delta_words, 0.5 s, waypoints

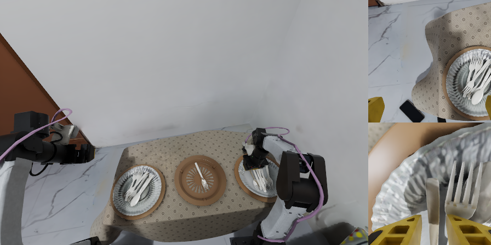R 330 758 384, -1 100 0, 99 1 13, 22. L -403 492 305, -4 88 46, 100 1 8, 94. Camera 795, -1 73 69, 100 2 0

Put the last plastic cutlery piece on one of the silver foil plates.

R right 6 up 42 away 1 tipaway 1 cw 1 tipright 1 close 1 L right 0 open 1
